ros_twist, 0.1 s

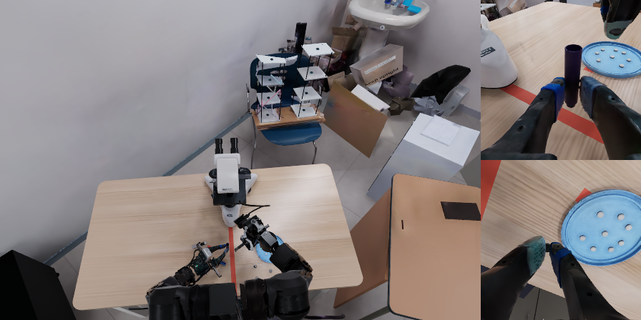R 262 -90 92, -3 2 -100, 53 -85 -3, 8. L 262 18 80, 52 -86 -5, -86 -52 0, 13. Camera -114 -37 1285, 56 -3 -83, -9 -100 -2

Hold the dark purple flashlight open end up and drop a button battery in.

right_twist: {linear: {x: 0.017, y: 0.097, z: 0.094}, angular: {x: -0.02, y: -0.04, z: 0.02}}
right_gripper: {position: 0.004}
left_twist: {linear: {x: 0.001, y: -0.019, z: 0.004}, angular: {x: -0.17, y: -0.07, z: 0.11}}
left_gripper: {position: 0.000}
